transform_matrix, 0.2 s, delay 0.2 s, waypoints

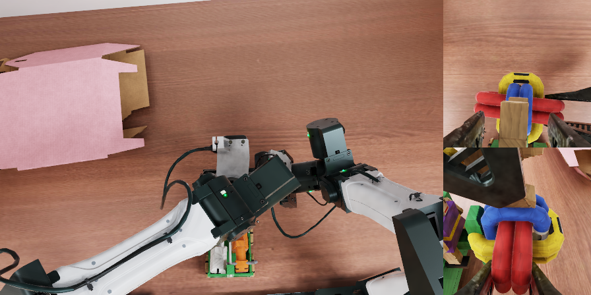R 238 -35 99, 4 91 -41, 100 -5 -3, 24. L 236 6 165, 51 2 -86, -3 -100 -4, 43. Camera 38 20 909, 33 -1 -94, -7 -100 -1
right matrix: 0.048 0.998 0.037 0.238 0.407 -0.053 0.912 -0.035 0.912 -0.028 -0.409 0.099; gripper: 0.024
left matrix: 0.857 -0.026 0.515 0.236 -0.045 -0.999 0.024 0.006 0.513 -0.044 -0.857 0.165; gripper: 0.043

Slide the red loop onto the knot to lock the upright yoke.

right matrix: 0.053 0.998 0.043 0.238 0.407 -0.061 0.911 -0.035 0.912 -0.031 -0.410 0.099; gripper: 0.063
left matrix: 0.860 -0.038 0.509 0.234 -0.059 -0.998 0.024 0.006 0.507 -0.050 -0.861 0.179; gripper: 0.050
